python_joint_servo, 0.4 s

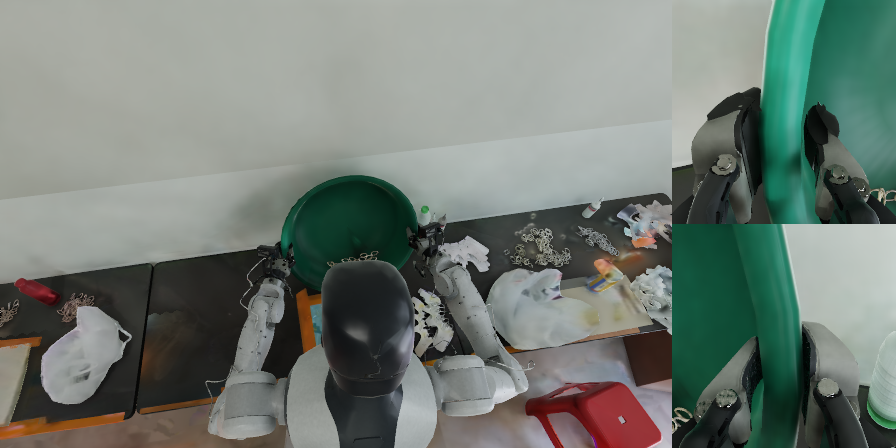R joints -76 -47 79 -100 -38 -6 11, 567 -270 276, 92 38 -6, 37 -92 -14, 19. L joints 84 -69 -77 -111 62 6 -15, 535 189 274, 96 -27 -6, -26 -96 13, 21. Camera -112 44 1400, 54 -3 -84, -8 -100 -2
right.servo_j([-1.327, -0.816, 1.381, -1.753, -0.669, -0.107, 0.187])
right.gripper.move(0.019)
left.servo_j([1.459, -1.200, -1.345, -1.933, 1.082, 0.099, -0.261])
left.gripper.move(0.021)

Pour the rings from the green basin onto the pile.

right.servo_j([-1.228, -0.891, 1.320, -1.597, -0.774, -0.185, 0.019])
right.gripper.move(0.000)
left.servo_j([1.382, -1.231, -1.323, -1.775, 1.126, 0.037, -0.070])
left.gripper.move(0.000)
